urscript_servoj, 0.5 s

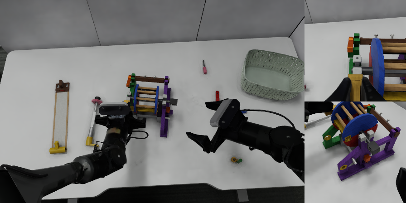R joints 13 70 -31 81 34 -104, 264 -119 207, 50 69 -52, 81 -59 -1, 99. L joints -49 95 -38 -70 -42 41, 340 95 152, 87 -11 -48, -13 -99 1, 10. Camera 14 11 861, 43 0 -90, -4 -100 -2
servoj([0.2308, 1.2265, -0.5496, 1.4099, 0.5970, -1.8094]) # right
rq_move(2) # right
servoj([-0.8536, 1.6568, -0.6705, -1.2154, -0.7251, 0.7113]) # left
rq_move(230) # left

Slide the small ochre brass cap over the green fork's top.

rq_move(0) # right
servoj([-0.8373, 1.6695, -0.6844, -1.1998, -0.7140, 0.7091]) # left
rq_move(255) # left
